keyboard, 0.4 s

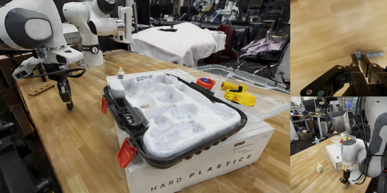R -288 301 470, 0 100 0, -44 0 90, 10. Camera 330, 0 50 87, 100 0 0

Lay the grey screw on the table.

> z21
